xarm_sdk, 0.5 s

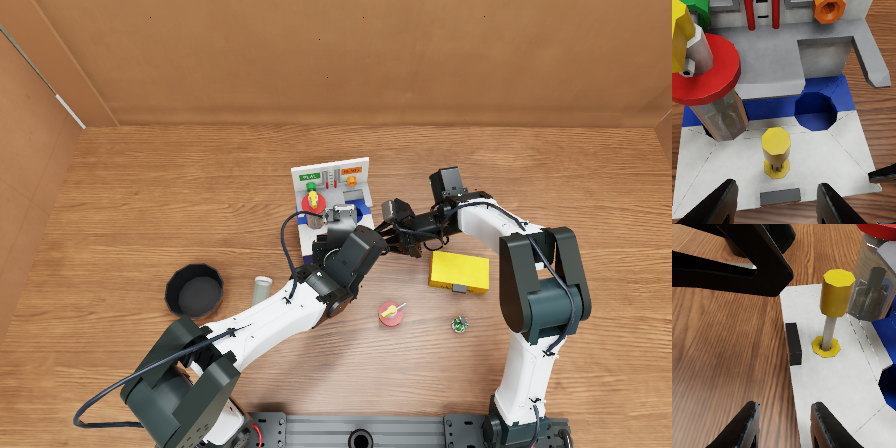R 369 -26 103, -7 90 -42, 100 6 -4, 27. L 354 50 147, 79 2 -62, 3 -100 1, 40. Camera -18 47 923, 46 1 -89, 1 -100 -1
right.set_servo_cartesian([369.2, -26.0, 103.2, -175.2, -64.9, 89.3])
right.set_gripper_position(244)
left.set_servo_cartesian([354.4, 49.9, 147.2, 179.3, -51.9, 2.2])
left.set_gripper_position(358)

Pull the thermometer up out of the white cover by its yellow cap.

right.set_servo_cartesian([376.6, -7.0, 106.1, -180.2, -65.8, 97.6])
right.set_gripper_position(231)
left.set_servo_cartesian([354.2, 50.2, 146.9, 179.4, -51.9, 2.2])
left.set_gripper_position(356)
